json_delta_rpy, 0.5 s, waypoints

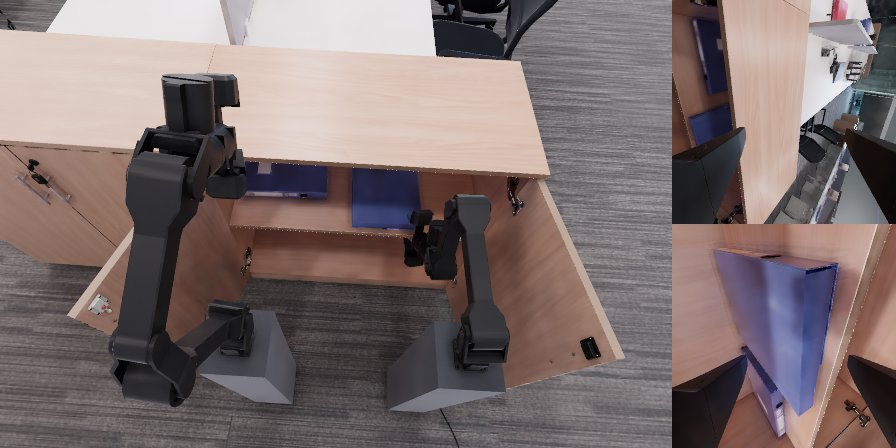R 429 -177 69, 78 31 -54, -57 1 -82, 80. L 276 230 660, 84 -4 -55, 55 2 84, 78. Camera -169 47 1152, 48 1 -88, 6 -100 2

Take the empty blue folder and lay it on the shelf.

{"right": {"position": {"x": -6.0, "y": -0.6, "z": 5.6}, "rotation": {"roll": -0.4, "pitch": -0.2, "yaw": 0.2}}, "left": {"position": {"x": 0.6, "y": -0.9, "z": -4.0}, "rotation": {"roll": 0.1, "pitch": 0.7, "yaw": -0.1}, "grip": 0.93}}
